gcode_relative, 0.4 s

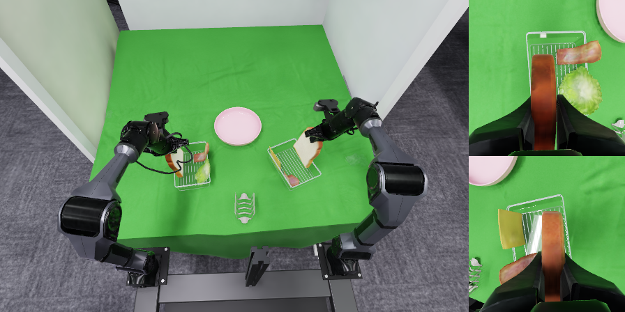R 373 -277 173, 23 31 -92, 23 -94 -25, 15. L 350 229 182, 33 -9 -94, 3 -99 11, 20. Camera -140 28 933, 52 -2 -86, -5 -100 -1

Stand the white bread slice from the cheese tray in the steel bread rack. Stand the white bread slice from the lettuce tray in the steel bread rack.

T1 G91 G1 X-19.3 Y18.8 Z27.9 A-7.0 B-2.9 C-11.2 S13.7
T2 G91 G1 X-55.3 Y-80.1 Z14.8 A1.0 B1.4 C-2.1 S18.9
